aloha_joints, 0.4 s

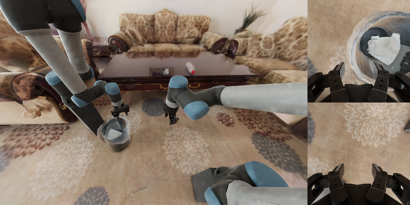R joints -153 -93 129 -129 -90 91, 155 -176 465, 3 3 -100, -65 -75 -4, 55. L joints -271 -61 142 -171 -90 25, 94 191 347, 0 0 -100, -85 52 0, 55. Camera -204 -239 957, 64 31 -70, 45 -89 1
[-4.734, -1.057, 2.473, -2.986, -1.569, 0.438, 0.64, -2.676, -1.626, 2.255, -2.244, -1.574, 1.594, 0.65]

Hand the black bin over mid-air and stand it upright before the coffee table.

[-4.719, -1.046, 2.457, -2.980, -1.567, 0.453, 0.64, -2.664, -1.638, 2.285, -2.265, -1.570, 1.610, 0.65]
